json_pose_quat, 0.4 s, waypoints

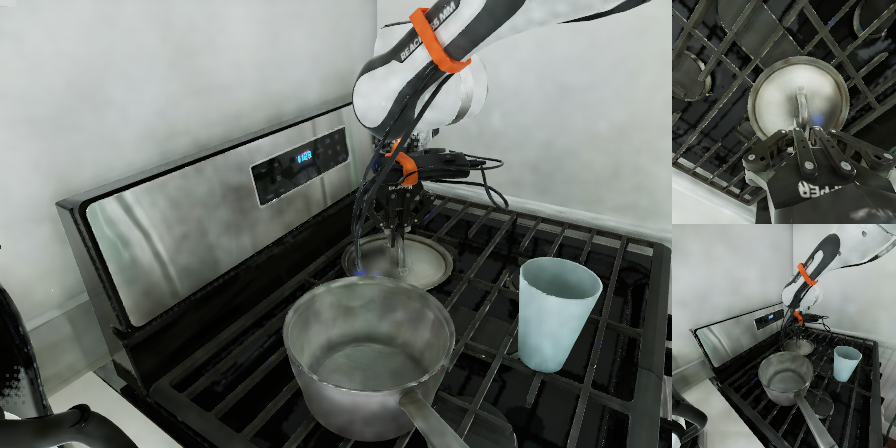R 641 -217 113, 1 0 -100, 71 70 1, 12. Camera 334 387 502, 52 -72 -47, -82 -57 -4
{"arm": {"position": [0.641, -0.217, 0.113], "rotation": [0.002, 0.387, 0.922, 0.002], "gripper": 0.012}}

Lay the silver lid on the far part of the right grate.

{"arm": {"position": [0.636, -0.216, 0.113], "rotation": [-0.002, 0.386, 0.923, -0.001], "gripper": 0.052}}
